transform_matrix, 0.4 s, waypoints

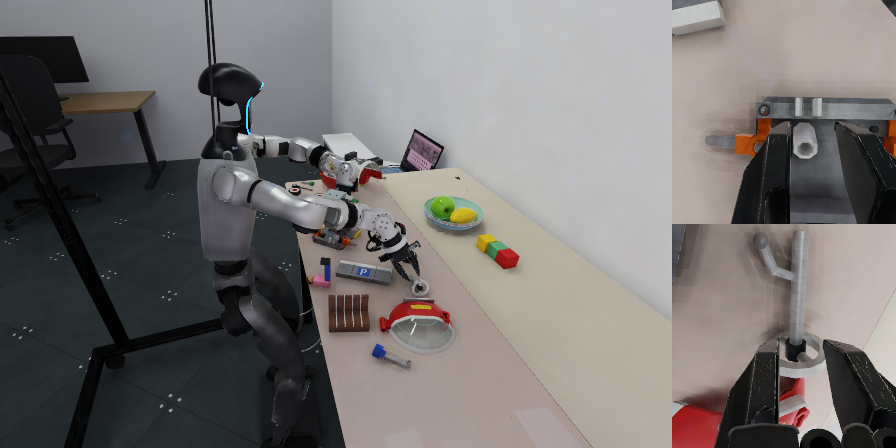R 400 -263 43, 46 -28 -84, 88 3 47, 22. L 256 -33 54, -32 -38 -87, -77 64 0, 23. Camera 69 -845 587, 20 83 -53, 97 -23 0
right matrix: 0.107 0.881 0.461 0.400 0.958 0.033 -0.284 -0.263 -0.266 0.472 -0.841 0.043; gripper: 0.022
left matrix: -0.552 -0.770 -0.321 0.256 -0.667 0.638 -0.385 -0.033 0.501 0.002 -0.866 0.054; gripper: 0.023

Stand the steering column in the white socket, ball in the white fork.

right matrix: 0.096 0.884 0.457 0.412 0.960 0.038 -0.277 -0.270 -0.262 0.465 -0.845 0.020
